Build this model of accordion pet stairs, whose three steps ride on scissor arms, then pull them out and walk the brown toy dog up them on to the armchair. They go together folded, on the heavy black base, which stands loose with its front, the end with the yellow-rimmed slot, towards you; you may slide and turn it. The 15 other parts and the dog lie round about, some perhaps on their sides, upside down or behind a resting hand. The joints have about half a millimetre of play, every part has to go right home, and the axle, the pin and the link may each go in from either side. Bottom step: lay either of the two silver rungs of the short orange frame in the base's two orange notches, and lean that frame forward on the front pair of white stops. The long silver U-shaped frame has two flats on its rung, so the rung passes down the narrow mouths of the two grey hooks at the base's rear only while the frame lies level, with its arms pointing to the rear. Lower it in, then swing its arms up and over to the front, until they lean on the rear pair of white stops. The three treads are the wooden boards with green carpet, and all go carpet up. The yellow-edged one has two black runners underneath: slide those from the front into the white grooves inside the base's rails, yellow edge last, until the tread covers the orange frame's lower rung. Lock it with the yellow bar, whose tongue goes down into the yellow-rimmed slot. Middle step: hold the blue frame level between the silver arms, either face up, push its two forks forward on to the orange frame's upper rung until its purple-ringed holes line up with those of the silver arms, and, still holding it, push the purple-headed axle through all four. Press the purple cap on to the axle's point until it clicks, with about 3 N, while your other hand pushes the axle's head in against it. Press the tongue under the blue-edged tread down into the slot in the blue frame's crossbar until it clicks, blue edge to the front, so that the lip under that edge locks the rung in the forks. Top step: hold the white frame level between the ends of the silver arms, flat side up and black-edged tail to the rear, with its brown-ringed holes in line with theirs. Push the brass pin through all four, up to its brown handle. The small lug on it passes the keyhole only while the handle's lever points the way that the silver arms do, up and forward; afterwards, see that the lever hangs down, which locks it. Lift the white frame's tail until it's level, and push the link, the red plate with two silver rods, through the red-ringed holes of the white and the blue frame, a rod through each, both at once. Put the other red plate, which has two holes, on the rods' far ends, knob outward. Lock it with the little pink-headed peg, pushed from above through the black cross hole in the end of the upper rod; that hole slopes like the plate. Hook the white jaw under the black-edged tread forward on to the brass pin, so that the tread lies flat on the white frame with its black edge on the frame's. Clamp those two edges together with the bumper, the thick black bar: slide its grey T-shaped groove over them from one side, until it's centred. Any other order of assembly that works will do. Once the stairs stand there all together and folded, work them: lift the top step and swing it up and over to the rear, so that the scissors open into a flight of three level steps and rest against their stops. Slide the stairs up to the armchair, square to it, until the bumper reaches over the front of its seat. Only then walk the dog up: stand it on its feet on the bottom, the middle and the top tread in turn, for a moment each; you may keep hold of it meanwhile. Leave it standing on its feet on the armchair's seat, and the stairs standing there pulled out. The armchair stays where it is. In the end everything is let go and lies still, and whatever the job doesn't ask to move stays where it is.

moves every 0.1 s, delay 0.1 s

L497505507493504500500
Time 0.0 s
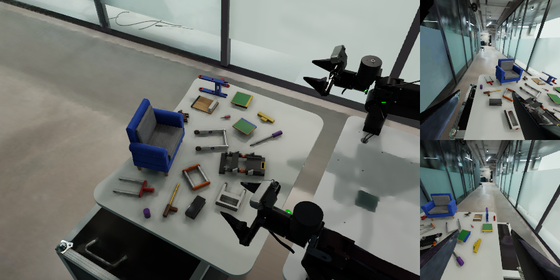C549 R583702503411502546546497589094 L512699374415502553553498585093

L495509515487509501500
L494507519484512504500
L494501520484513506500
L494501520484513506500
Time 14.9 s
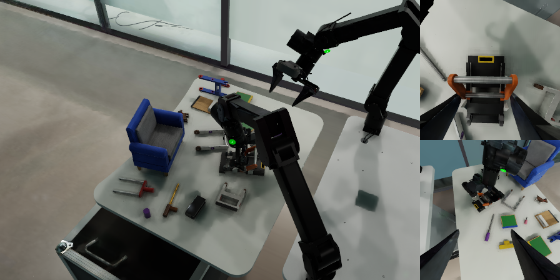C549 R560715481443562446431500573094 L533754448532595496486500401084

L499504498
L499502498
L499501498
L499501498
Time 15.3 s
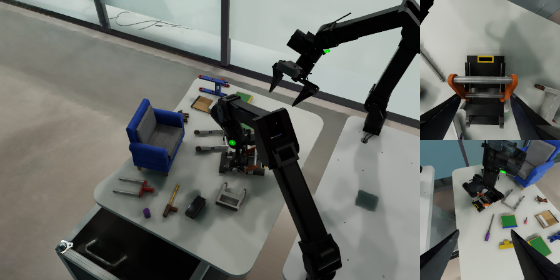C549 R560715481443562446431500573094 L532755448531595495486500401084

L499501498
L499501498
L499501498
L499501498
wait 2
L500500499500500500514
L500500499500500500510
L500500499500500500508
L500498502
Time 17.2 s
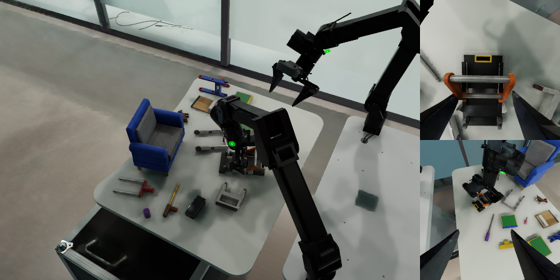C549 R560715481443562446431500573094 L532756447531595494486499401093

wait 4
L498487496501497499500
L495474492502493498500
R487507500502505497500 L496476489503488497500
R474515499503510494500 L498488486502485496500
R470519501504512492500 L500497489501486496500
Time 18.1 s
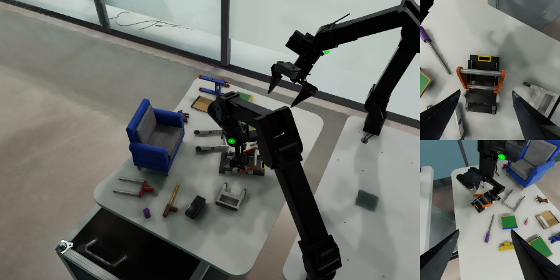C549 R557716479443563447433501574094 L531747444534594501495503400093

R469518504505514492500 L501496491503486496500
R466518503505515492500 L502494491504486496500
R469518503505514492500 L501495492503486497500
R469518504505514492500 L500496492503486497500
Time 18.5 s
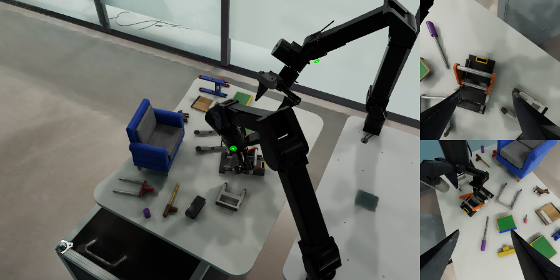C549 R546723478444572459444504583094 L532745440537592510512506401093

R467519504505515492500 L500497490503485496500
R469517503505514493500 L501496492504486496500
R469517503505514492500 L501496492504486496500
R468518503505515492500 L500496491504485496500
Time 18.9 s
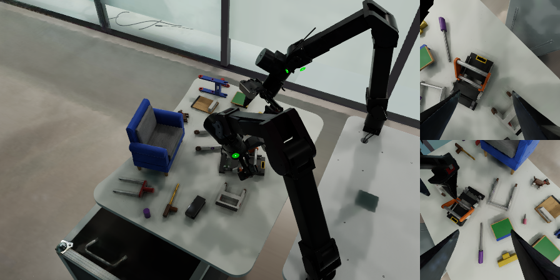C549 R535730477446579471457504590094 L531743436538590521530509405093

R472518503505514492500 L500497492503486496500
R473519503505514491500 L501496492504486496500
R471520503505514491500 L501496490504485496500
R474519503505513491500 L501496492504487496500
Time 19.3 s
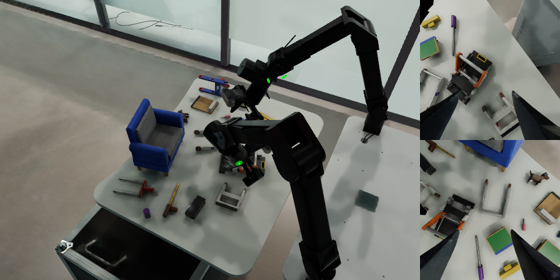C549 R523737476451586483472503596094 L532741432537587531546512412093

R477522503505512492500 L500497492504487496500
R477526504505511493500 L500497491504486495500
R479527503504510494500 L500496492503486495500
R489515504503507496500 L500495490504484495500
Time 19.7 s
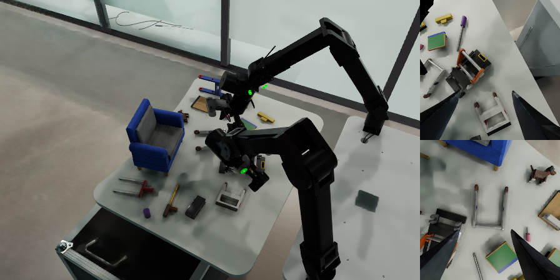C549 R513746475458590492484501599094 L532739427535584541561513421093

R497504505503504499500 L501495487505481495500
R499499505503502500500 L501494486505480494500
R499499505 L500493487506479494500
R499499504 L499493487506479494500
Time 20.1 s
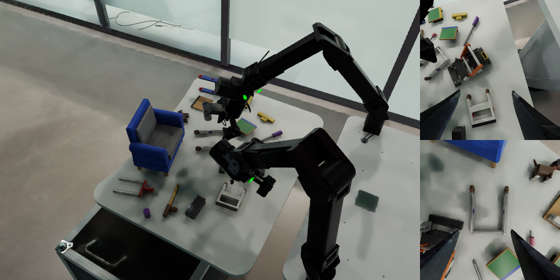C549 R512748475460591494487501599094 L532736421529580553578513438093

R499499505 L499493487506480494500
R499499503 L499494487506480494500
R499499502 L499494487506479494500
L499493487506479493500
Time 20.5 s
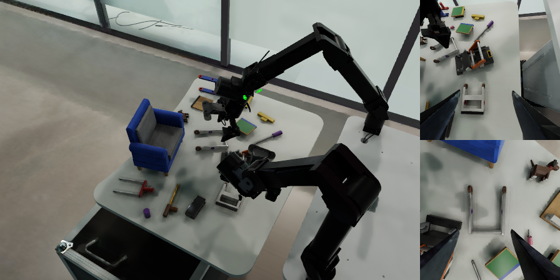C549 R511748476460592496488499599094 L532734415518574565591511461093

L499493486506480493500
L499494487505481494500
L499495489504484495500
L497496491503486496500
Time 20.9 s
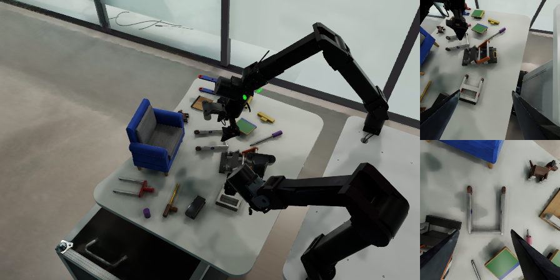C549 R511748476460592496488499599094 L532731408507568573599506484093

L496499495502491498500
L496500496501492499500
L496500494501491499500
L496500493501490498500
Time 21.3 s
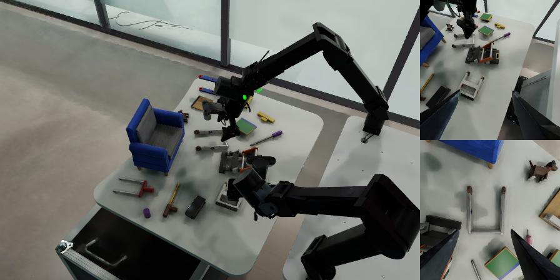C549 R511748476460592496488499599094 L533729406501566575600503495093

L496500493501490498500
L496499493502491498500
L496500496501494499500
L496501499500496500500
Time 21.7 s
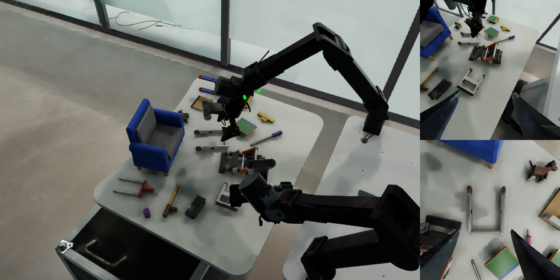C549 R511748476460592496488499599094 L532728403496564577600501505093

L496502500
L496502500
L496502500
L496502500
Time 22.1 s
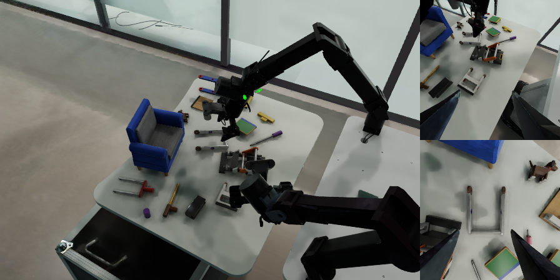C549 R511748476460592496488499599094 L532728403494564577600500507093

L497501500
L499501500
hold
hold
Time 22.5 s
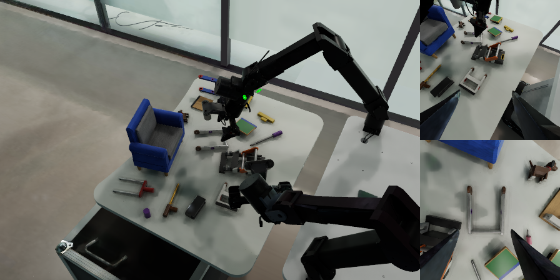C549 R511748476460592496488499599094 L531729403493564576600501509093

hold
hold
R498509500
R496515499499500500500
R495517499
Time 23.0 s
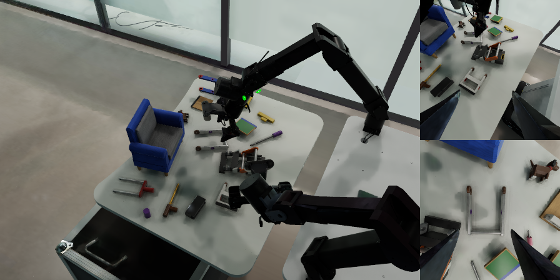C549 R511750476460592496488499599094 L531729403493564576600501509093

R494513499
R494507499498500501500
R495506499
R495506499
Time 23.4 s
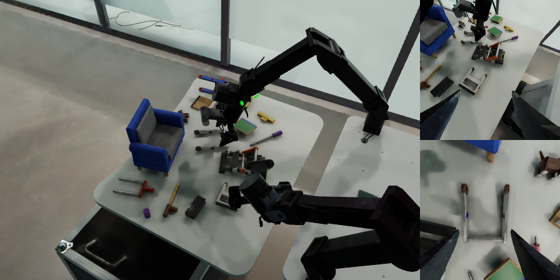C549 R510755476461592496489499599094 L531729403493564576600501509093

R496506499
R496506499
R495506499
R495505498
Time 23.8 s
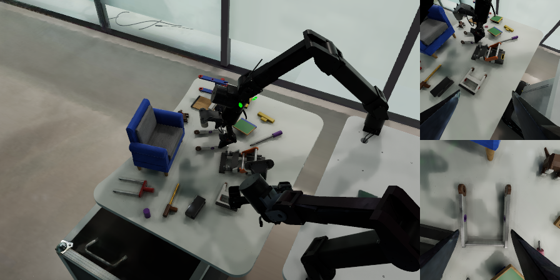C549 R509757476461592496489500599094 L531729403493564576600501509093

R497503498
R498500499
R498500499
R498500498
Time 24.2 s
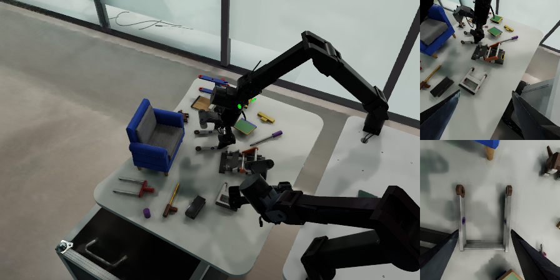C549 R509758476461592496489500599094 L531729403493564576600501509093

R498500498499500501460
R499500499500500501460
R500500499500500500460
R500500499500500500460
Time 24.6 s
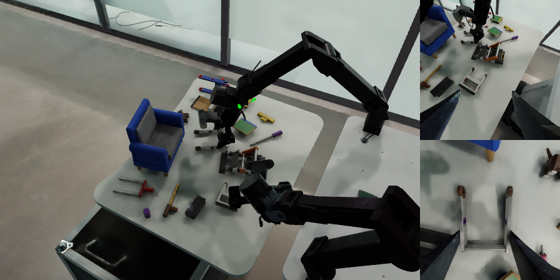C549 R508758476460592495489500599084 L531729403493564576600501509093

R500500499500500500460
hold
hold
hold
hold
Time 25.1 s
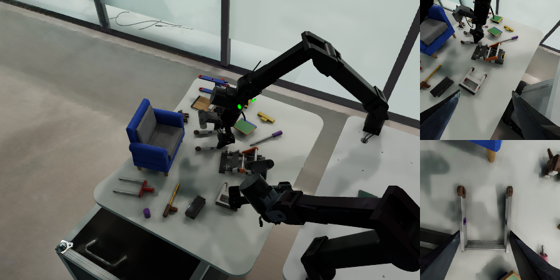C549 R508758475460592495489500599085 L531729403493564576600501509093

hold
R501481498499502500490
R501462496497504500490
R501459483495506500490
R499466472493508501490
R503481471494507499490
